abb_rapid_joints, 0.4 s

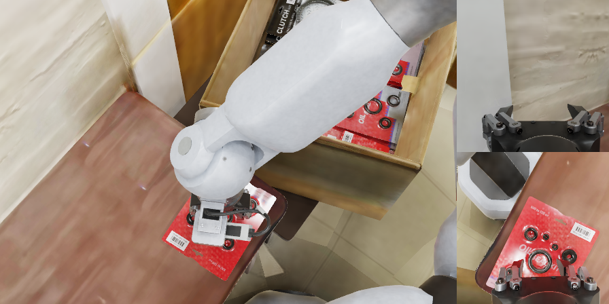R joints -116 -66 76 122 37 -25 -50, 311 -78 15, 0 0 -100, 67 74 0, 56. L joints 99 -63 -73 -134 -41 34 21, 421 341 152, 94 -23 -27, -24 -97 1, 90. Camera 148 32 857, 28 -22 -94, -61 -79 0
T_ROB_R: MoveAbsJ [-116.5,-66.0,76.2,121.9,37.4,-25.0,-50.3], vmax, fine, tool0;
T_ROB_R: g_MoveTo 55.7;
T_ROB_L: MoveAbsJ [99.3,-62.8,-72.7,-134.4,-40.7,34.2,20.6], vmax, fine, tool0;
T_ROB_L: g_MoveTo 89.8;

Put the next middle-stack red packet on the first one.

T_ROB_R: MoveAbsJ [-113.8,-64.8,77.1,122.3,38.3,-24.1,-52.6], vmax, fine, tool0;
T_ROB_R: g_MoveTo 56.4;
